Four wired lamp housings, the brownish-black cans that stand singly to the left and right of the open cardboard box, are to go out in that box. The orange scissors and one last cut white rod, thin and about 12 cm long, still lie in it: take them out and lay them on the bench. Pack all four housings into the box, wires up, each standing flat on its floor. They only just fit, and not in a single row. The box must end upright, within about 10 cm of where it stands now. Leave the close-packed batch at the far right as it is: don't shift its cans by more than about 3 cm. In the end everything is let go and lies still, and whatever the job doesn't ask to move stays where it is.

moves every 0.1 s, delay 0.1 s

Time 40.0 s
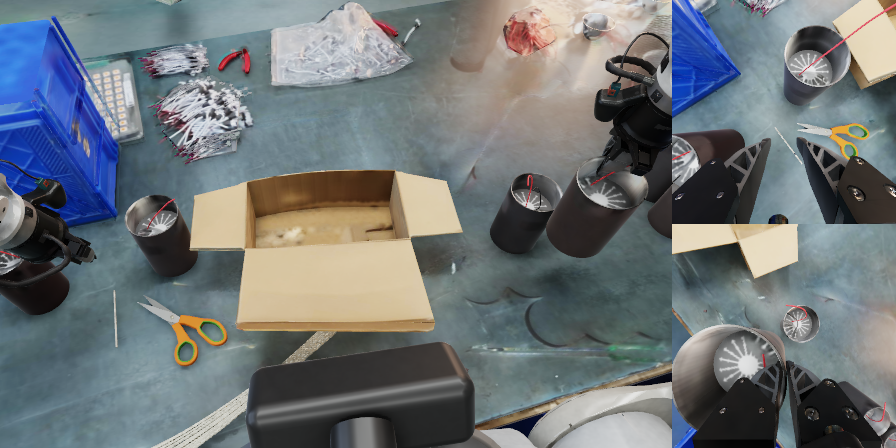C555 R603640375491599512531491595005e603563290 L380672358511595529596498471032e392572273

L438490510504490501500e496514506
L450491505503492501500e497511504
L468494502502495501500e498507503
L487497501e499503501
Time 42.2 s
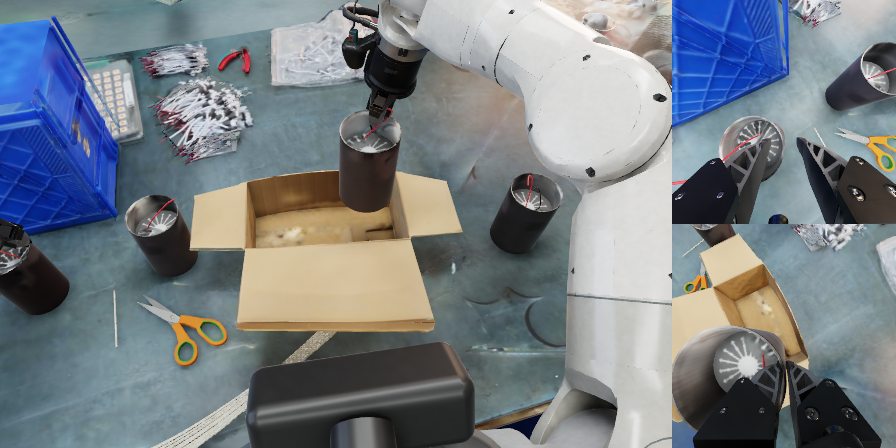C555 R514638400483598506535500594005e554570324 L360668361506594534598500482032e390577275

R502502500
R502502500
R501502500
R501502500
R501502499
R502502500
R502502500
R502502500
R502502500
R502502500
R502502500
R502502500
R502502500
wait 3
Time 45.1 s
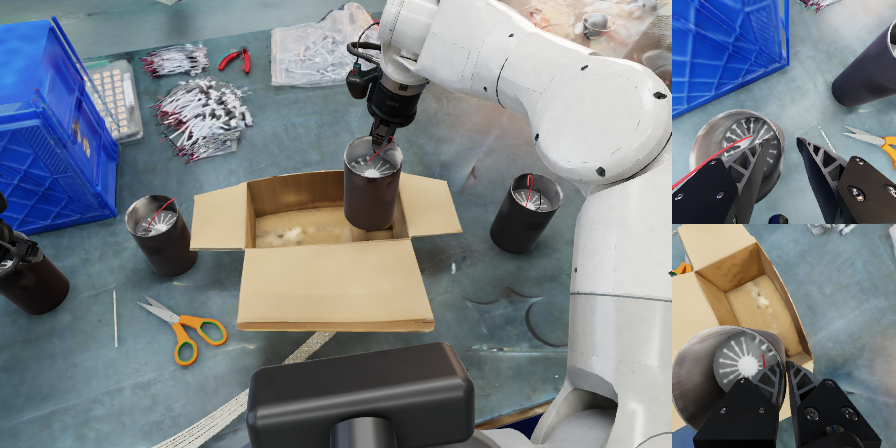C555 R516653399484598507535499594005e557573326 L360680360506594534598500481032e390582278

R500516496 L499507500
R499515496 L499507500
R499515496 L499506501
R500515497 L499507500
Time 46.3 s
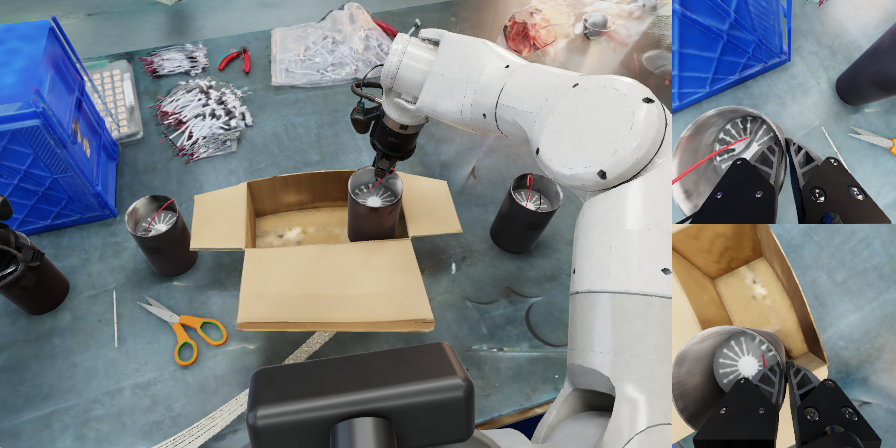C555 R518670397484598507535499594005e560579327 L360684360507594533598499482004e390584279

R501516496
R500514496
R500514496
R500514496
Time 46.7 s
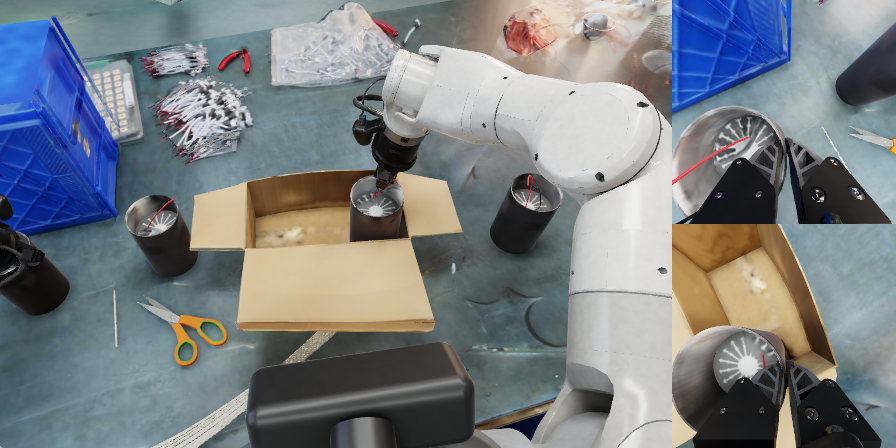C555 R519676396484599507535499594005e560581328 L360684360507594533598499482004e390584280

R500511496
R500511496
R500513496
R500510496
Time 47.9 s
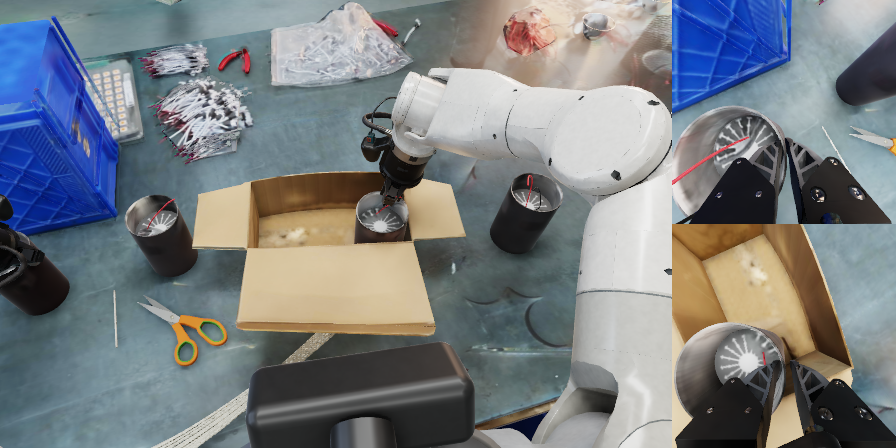C555 R522682393483598507535499594017e564581328 L360684360507594533598500482004e390584280

hold
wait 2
R500494499 L501492501
R500487499 L502484502
R504476500500500500515 L514469511502505501497
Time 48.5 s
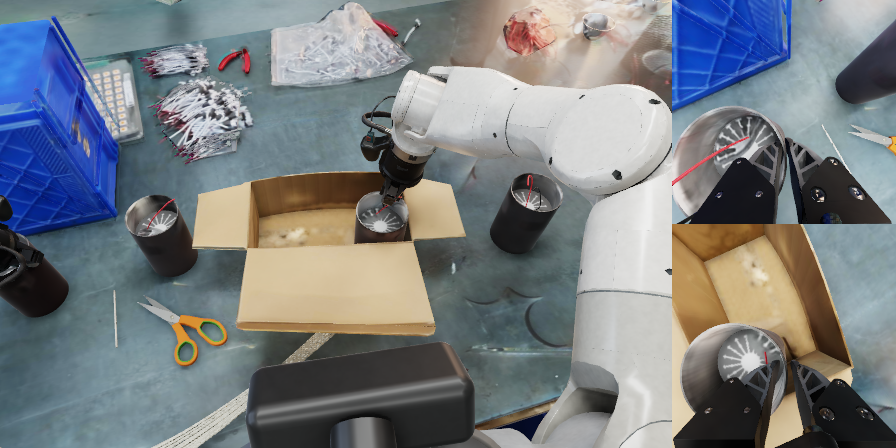C555 R522679393483598507535500594017e564579327 L360683359506595532598499482004e390582279

R508470500500500499515 L525460518502509502497
R517466502501500498509 L533457523502510502497
R523466501 L534460523502511502497
R529467501500501498500 L535460523502512502497
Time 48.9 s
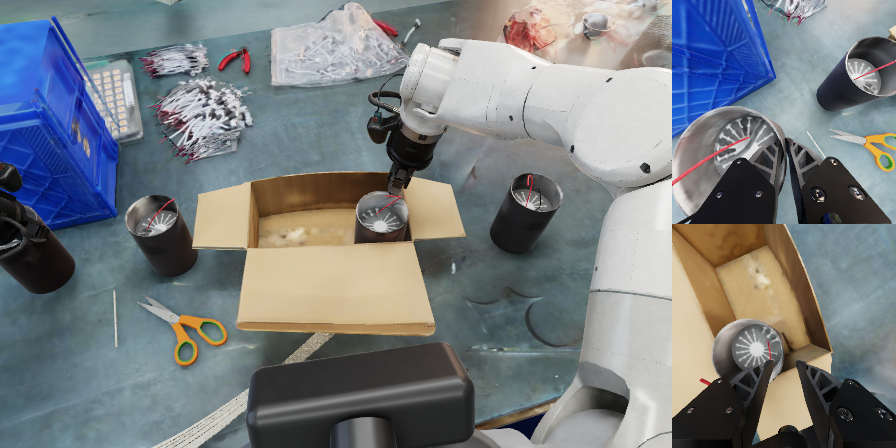C555 R528667393485599506535499594031e566573323 L371668366508595531595503469004e394574280

R531468501500501497500 L536458524502511502497
R532466502500501497500 L536457524502511502497
R533465502500501497500 L536457523502512502497
R533465503 L535457524502512502497
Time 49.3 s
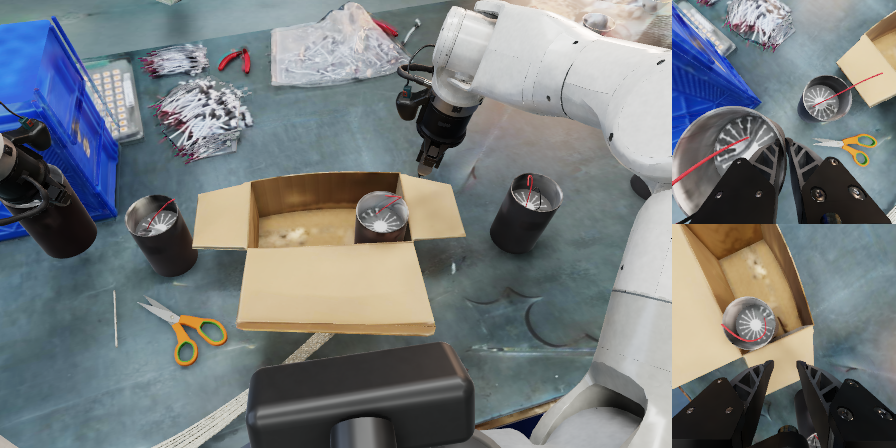C555 R540654392489599505535499594031e570566319 L386652374510595530588505454004e401567283

R532466503501500498500 L535456524502511503497
R532467503501501497500 L535456524502511503497
R531467503501501497500 L535456524502512502497
R533466503501501497500 L534457524503512502497
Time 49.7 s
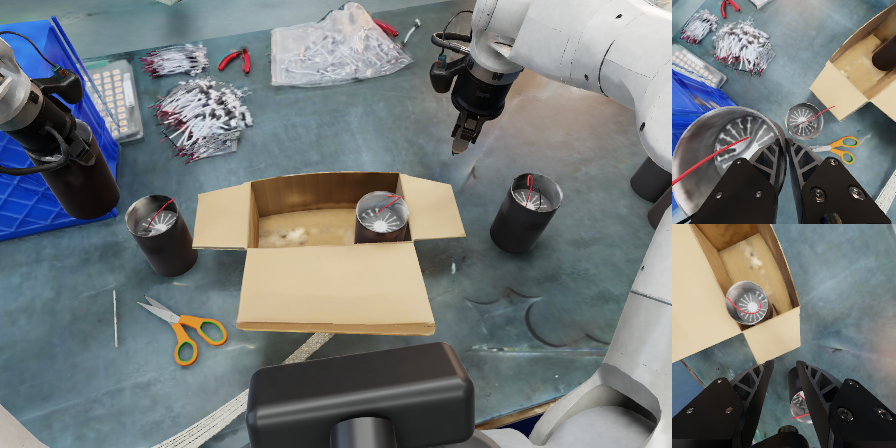C555 R552640393492600505535498594031e572561315 L400636383512595528579508439004e410562289

R534465503 L533459523503511503497
R527471502501501498500 L527465519502509502497
R522478502 L522471516502507501497
R511489501 L509483510502503501497
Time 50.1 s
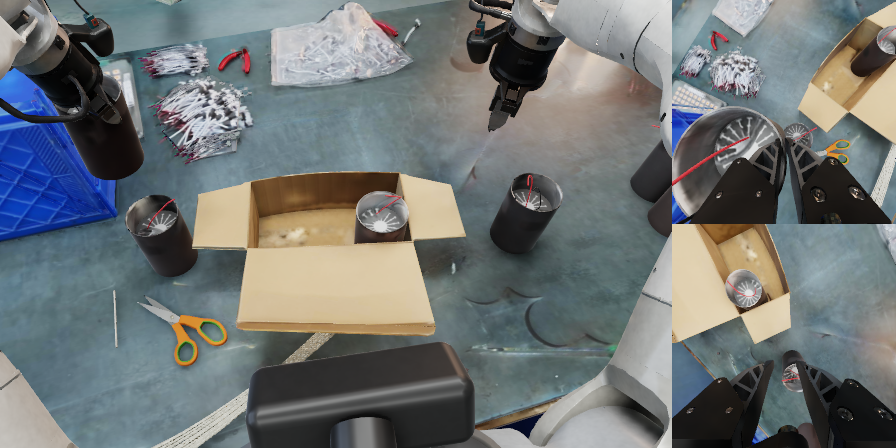C555 R563629393495600505536497593031e573559313 L412624390513595528571511430004e418560294

R505496501 L504491505
L500497502
Re496499501 L500497501
Re496499501 L500496501
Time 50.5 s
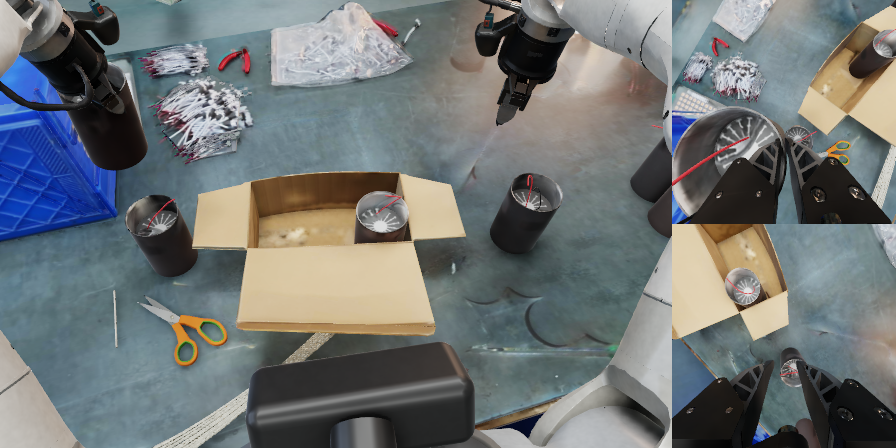C555 R564628393495600506536497593031e573558312 L413622391513595528570512429004e420560295

L500496502
L500496502
L500496501
L501496501
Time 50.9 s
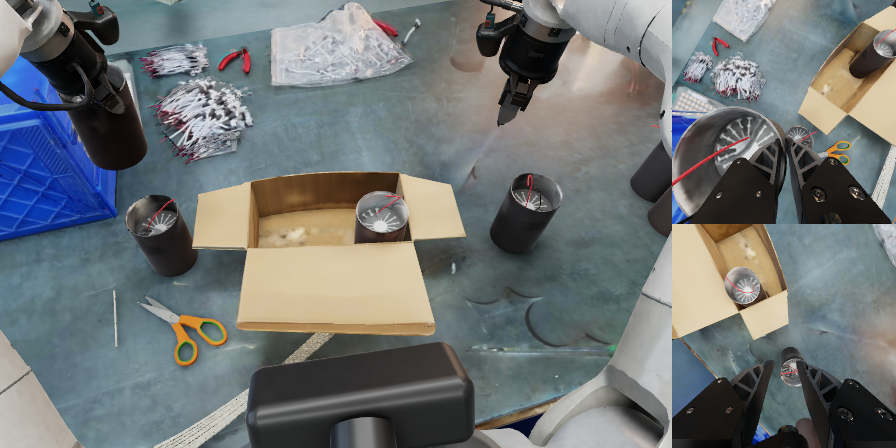C555 R564628393495600506536496593031e572558312 L413623391513595528570511429004e420560295

L500496502
L500495502
L500496502
L501496501
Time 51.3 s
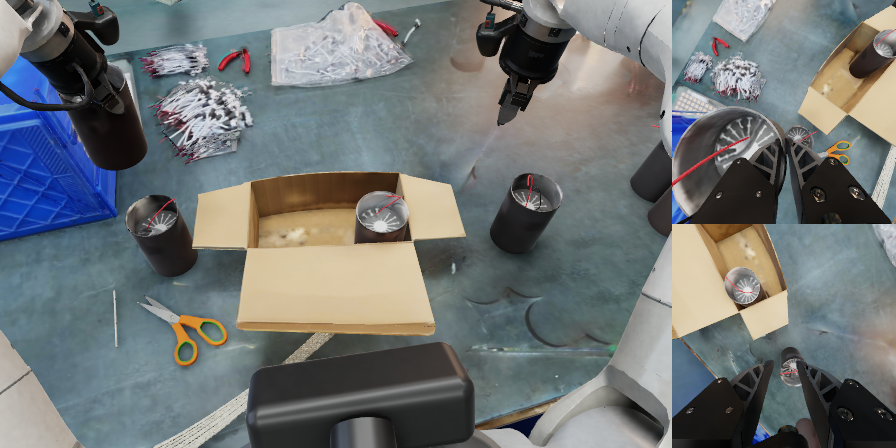C555 R564628393495600506536496593031e572558312 L412623391513595528570512429004e420560295

L501496501
L500496501
L500495502
L500495502
L500496502
L501496501
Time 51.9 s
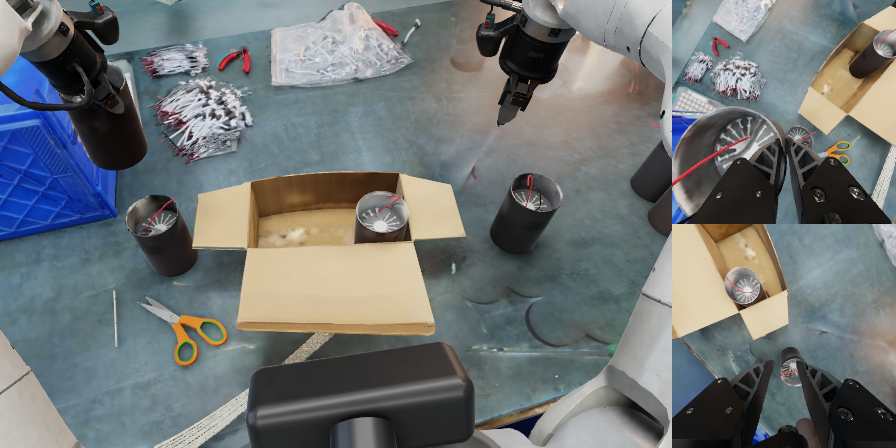C555 R564628393495600506536496593031e574559312 L412622391513595528570512429004e420560295

L501496501
L500496501
L500496502
L500496502
L500496502
L500496502
R508512500499500499500e502504502 L500496502
R529542497498500497500e513513505 L501497501
R551578489496500496500e526524506 L501497501
R560597476494500497500e533530505 L501497501
R550590469494500499500e530528502 L501497501
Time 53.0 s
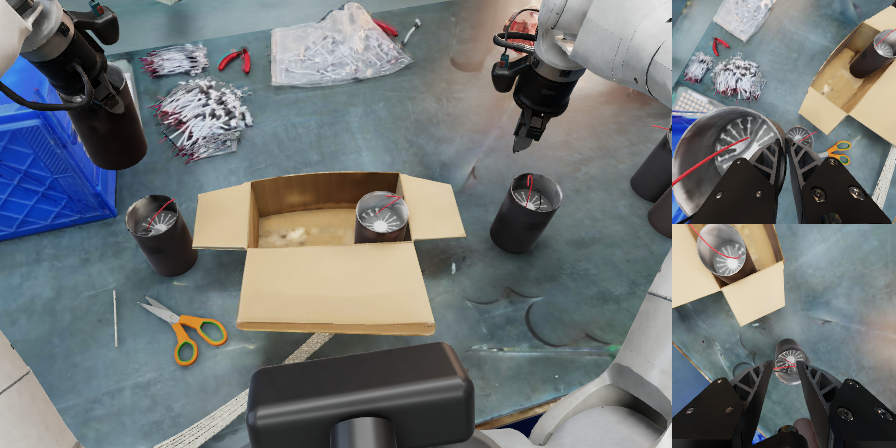C555 R581653391500600504535496594031e579564313 L412622391513595529570512429004e420560295

R532562474495500500500e520520500 L501497501
R513527486e508509500 L501497501
R503506497 L501497501
L501497501
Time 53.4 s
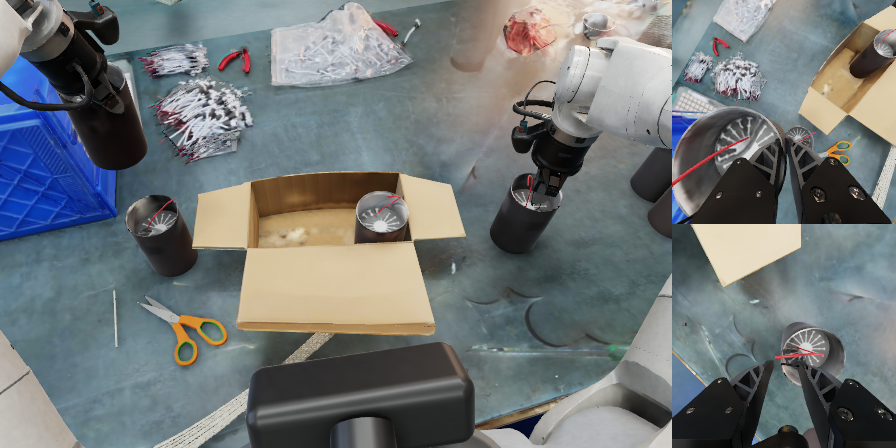C555 R589668384500600500535500594031e586570314 L412622391513595529570512430004e420560295

L501497501
hold
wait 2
L503499503e501500501
L512498509503499498497e503500502
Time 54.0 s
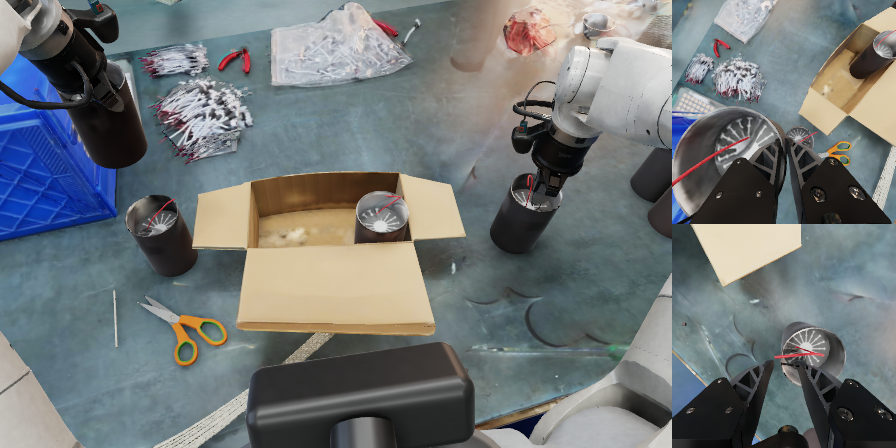C555 R589668384500600500535501594031e586570314 L413621392513595529570512429004e420559295

L524499518506497496497e507499503
L535498523507496495497e510499505
L542499526507495495497e513500507
L547501525506493494497e514500508
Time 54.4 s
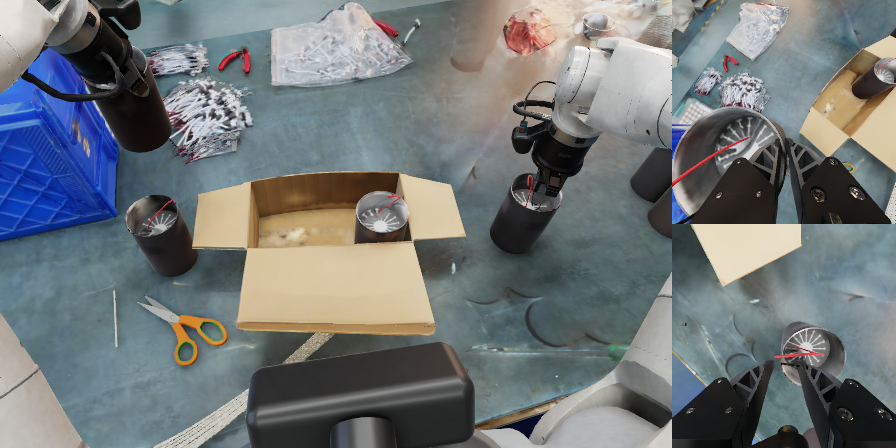C555 R589668384500600499535501594031e586570314 L426620401517590540575514436004e424559297

L550504522505492494497e516500508
L551507517503491494497e517500507
L550511510501490494497e517500507
L547515503498490495497e517500507
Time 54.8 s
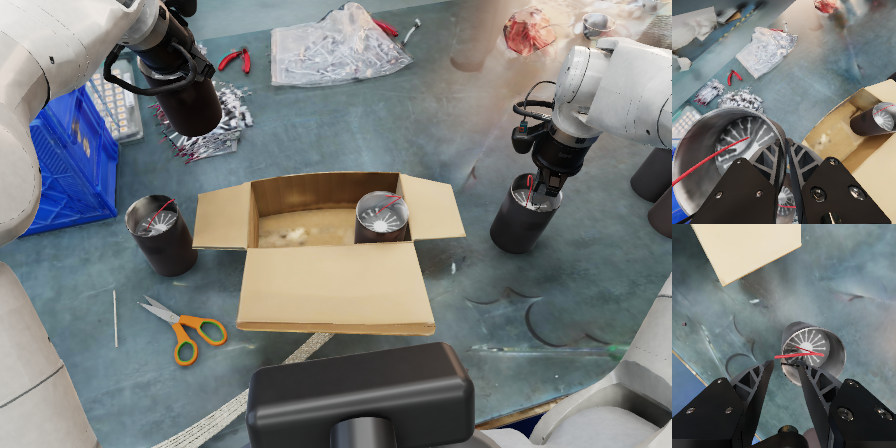C555 R589668384500600499535501594031e586570314 L446621409520585548585510448004e430559300

L543518496495491497497e517501507
L539520491494493498497e516502506
L533519488494494499497e513501505
L526517487494495500497e511501504
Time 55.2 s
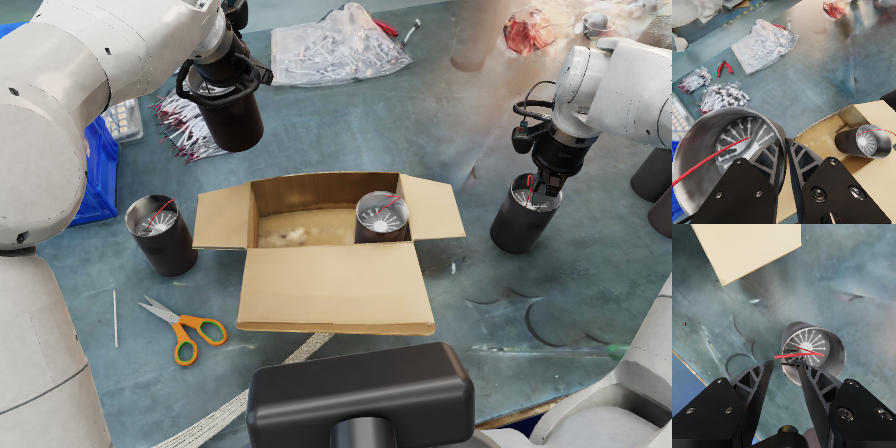C555 R589668384500600499535501594031e586570314 L462628407517588544591503458004e436559302

L519514489495497501497e509501503
L511509493497499501497e505501502
L504505496e502501501
L500502498
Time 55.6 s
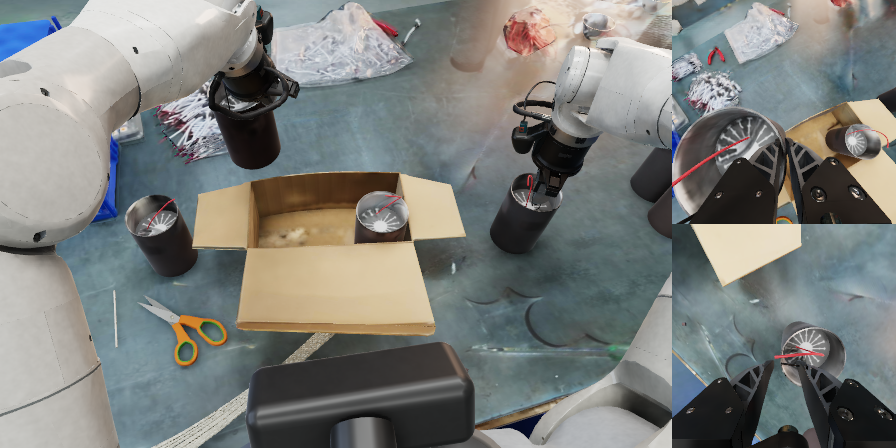C555 R589668384500600499535501594031e586570314 L468632404516590541592502461004e439560303

hold
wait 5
L502500501e501501501
L506500503e503503503
L513501506502499501497e505505505
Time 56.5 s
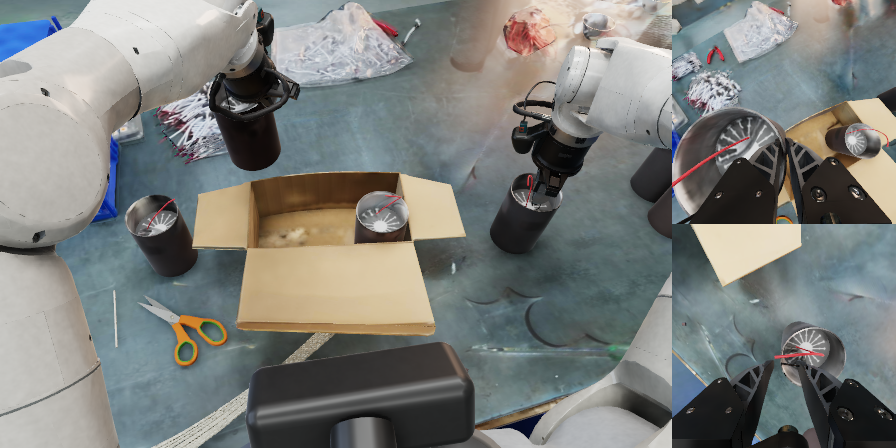C555 R589668384500600499535501594031e586570314 L468632404515590541592502461004e440560303

L520501508503499501497e506507507
L526500509503499500497e507510508
L530500509503498500497e509512510
L532500509503497500497e510513510
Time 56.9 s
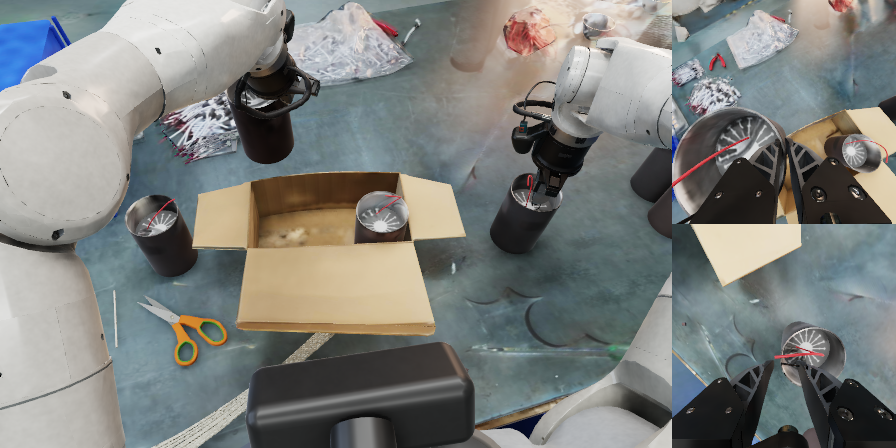C555 R589668384500600499535501594031e586570314 L477632408512588546593506464004e442564306

L534501507503497499497e511515510
L533501505502496498497e510516510
L533501502501495498497e511517510
L531502498500494498497e512518510
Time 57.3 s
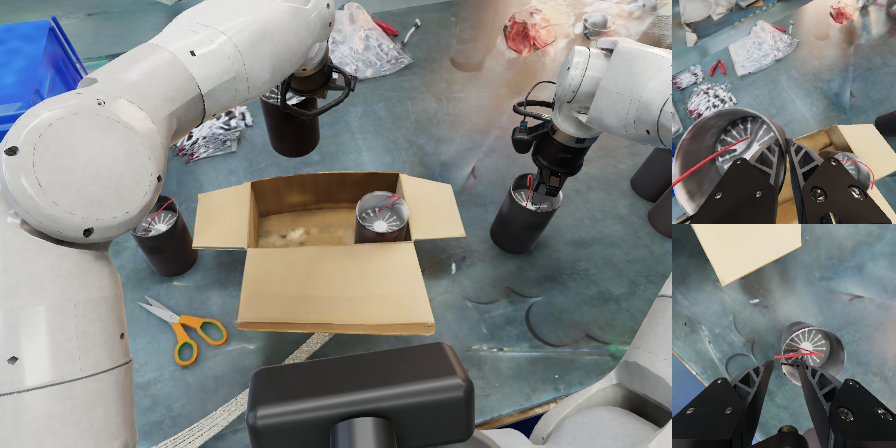C555 R589668384500600499535501594031e586570314 L490632410510586550595506470004e447570310

L528504495498494498497e512518509
L525505493497494498497e513519509
L522506491496494498497e513519508
L518508489494494498497e512518507
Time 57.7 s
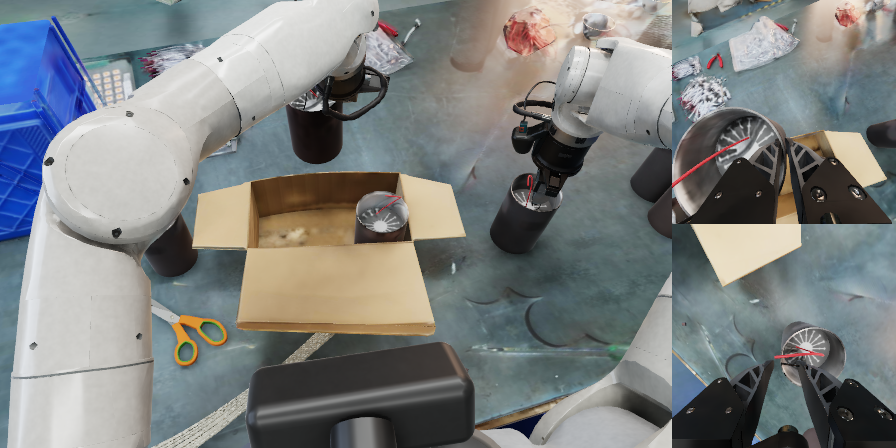C555 R589668384500600499535501594031e586570314 L500633408507588548598504479004e451577314

L514509487493494499497e512517506
L511509487493494499497e510516505
L509509487493495499497e508514504
L507509487494497499497e506512503
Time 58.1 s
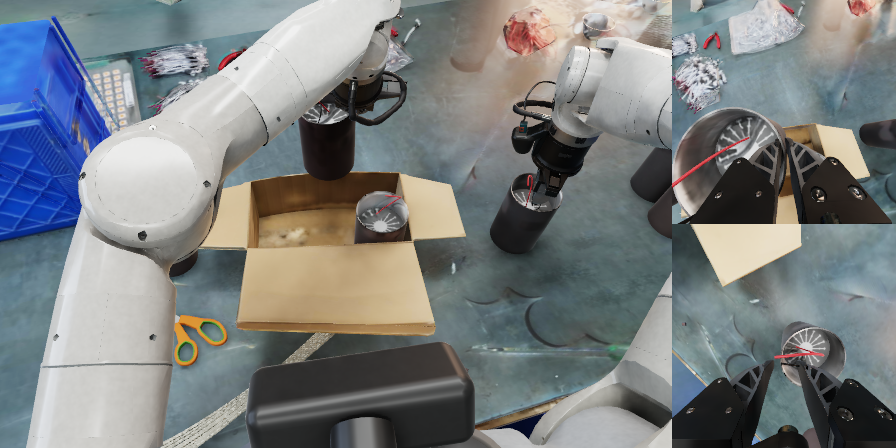C555 R589668384500600499535501594031e586570314 L504636403504592540599501488004e456583316

L505508489495498499497e504510502
L504507491495498500497e504507501
L503505494497499500497e505505501
L503502497e501502500
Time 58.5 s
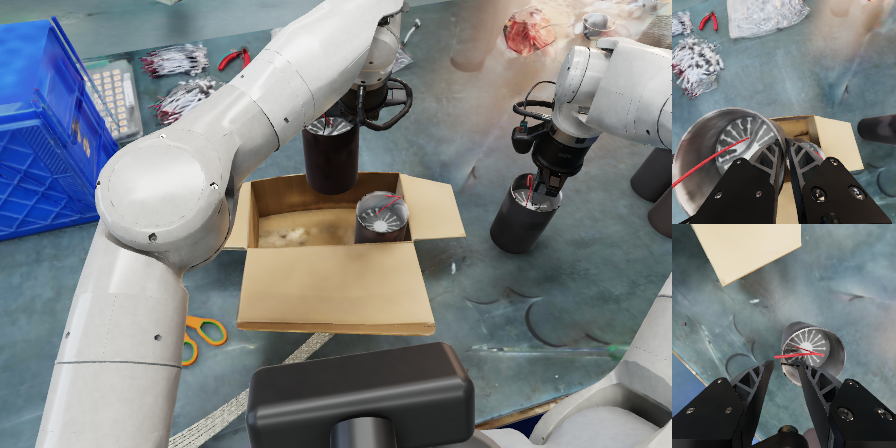C555 R589668384500600499535501594031e586570314 L506639399503594534600500491004e457586316

hold
hold
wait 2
R501504497 L499507499
R503508495 L498513498499500502497
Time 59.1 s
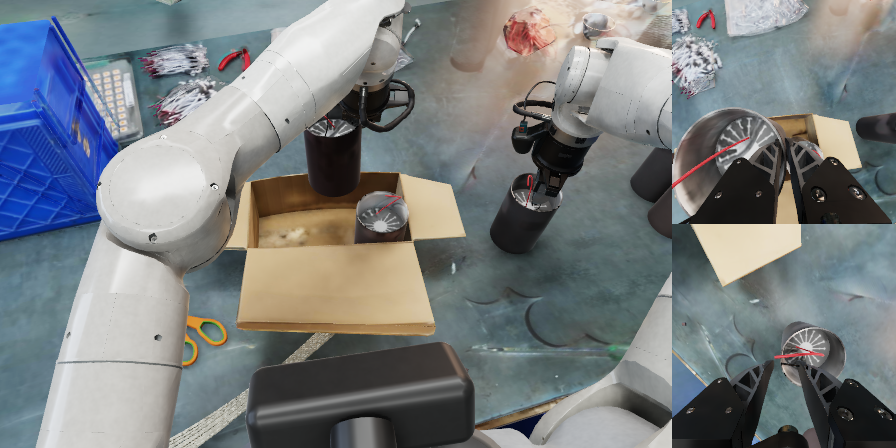C555 R589669384500600500535500594031e586571314 L506639399503594534600500491004e457587317

R503510493501500500500 L498515497
R503509496 L500514498
R501508497 L500515499
R501508498 L500516500500500501497
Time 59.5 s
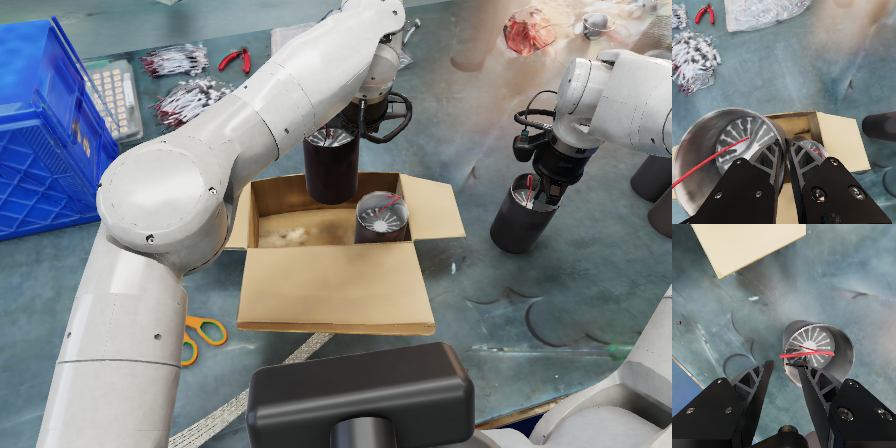C555 R590672383500600501535499594031e587571313 L505645398502594534600502491004e456589317

R500509498 L501516499
R499509498 L501515499
R499509498 L501515499
R499506499 L499511500
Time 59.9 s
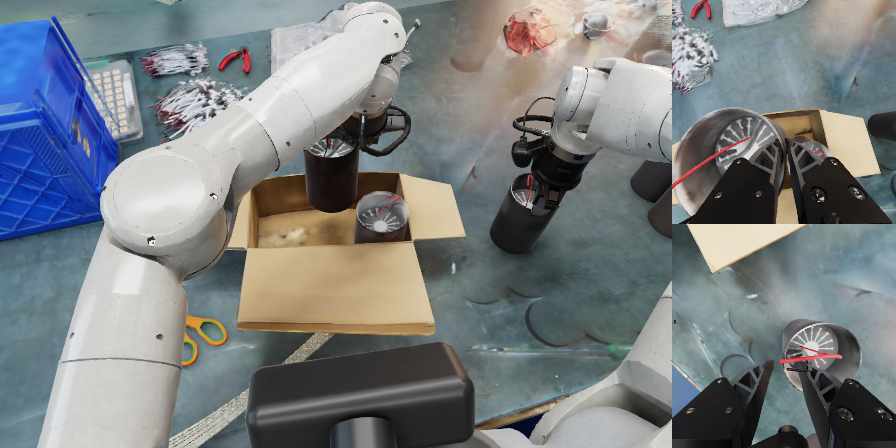C555 R591675383500600501535499594031e588572314 L505651398501594534600502491004e456592318

R499506499 L501511499
R499507500 L502513500
R500508500 L502516500
R500507500 L502515501
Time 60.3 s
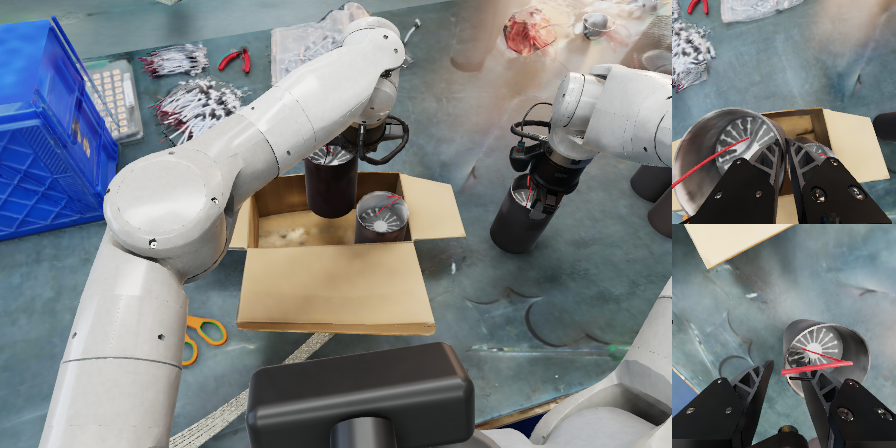C555 R590678382500600501535499594031e588574314 L505656398501594534600502491004e455594318

R500507500 L502515501
R499507500 L502515500
R499508500 L502515500
R500507500 L503515500
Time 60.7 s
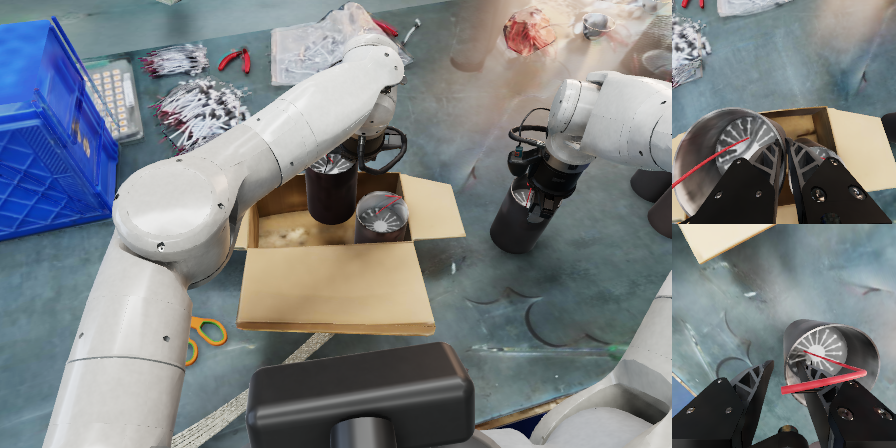C555 R590680382500600501535499594031e588575315 L506662399501594534600502491004e456597318

R500506500 L504515501
R500506500 L503515501
R499506500 L503515501
R500506500 L503515501
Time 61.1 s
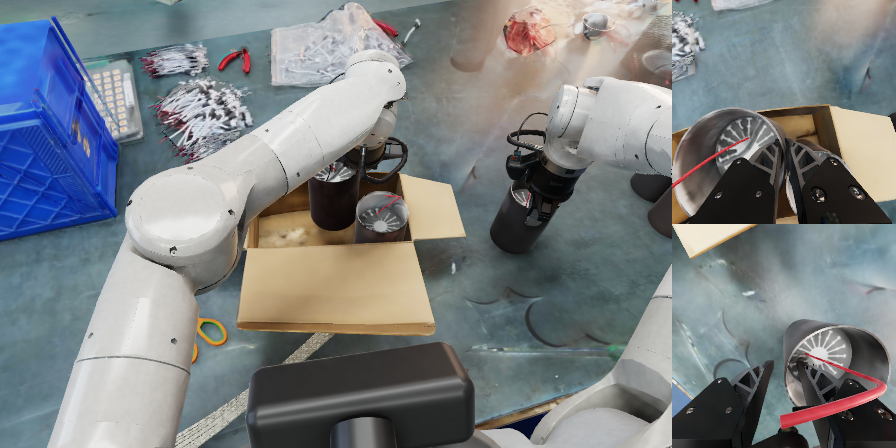C555 R590683382500600501535499594031e587576316 L506668399501594534600502491004e458600318

R500506500 L504515501
R500504500500500500469 L503515501
R499502500500500500469 L502515502
R499500500500500500482 L503514502
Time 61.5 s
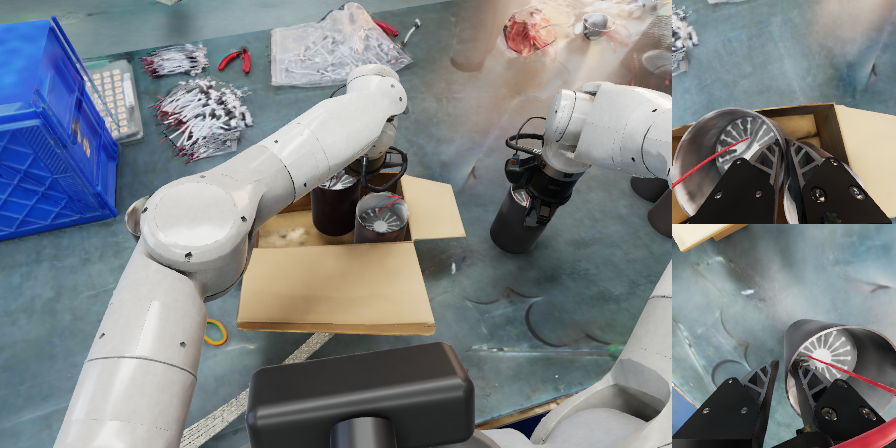C555 R590684382500600501535499594005e587577316 L507674400501594534600502491004e460603318

L503514501
L503514501
L502511501
L502511501
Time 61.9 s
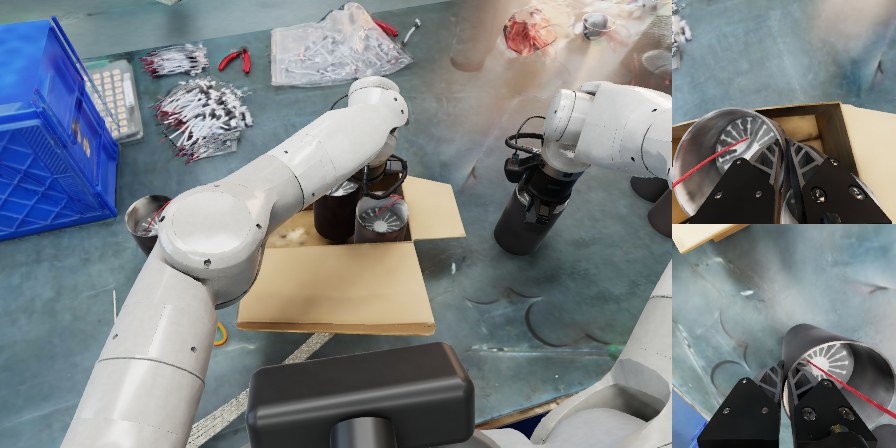C555 R590684383500600501535499594002e587577316 L508679401501594534600502491004e463606317

L502513502
L503510500
L507504501
L511500504
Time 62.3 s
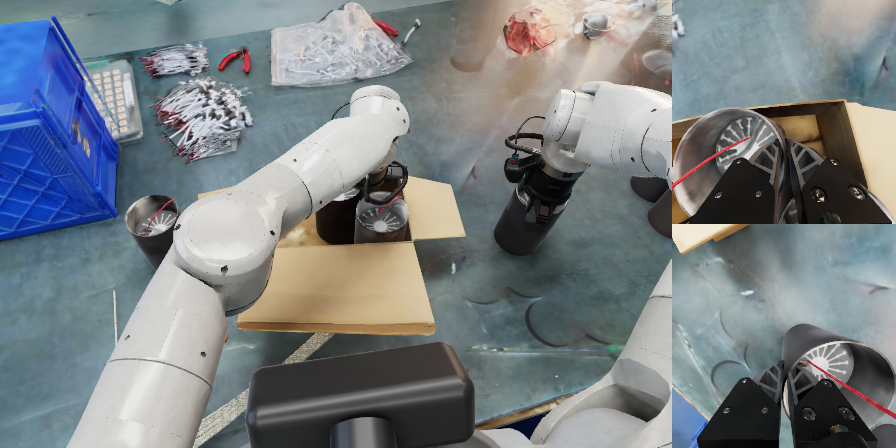C555 R590684382500600501535499594002e587577316 L509682402501594534600502491004e468608316

L512500503
L505500503
L499501503500499501515
L499500502500499501515e514503494
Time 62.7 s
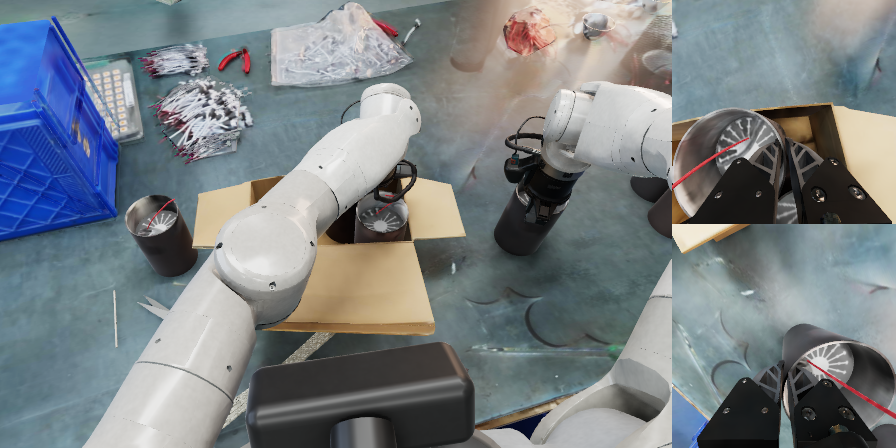C555 R590684382500600501535499594002e587577316 L513682403501594534599503490007e476610313

L499500500500500500511
L500502499
L501502499
L502501498e504501498
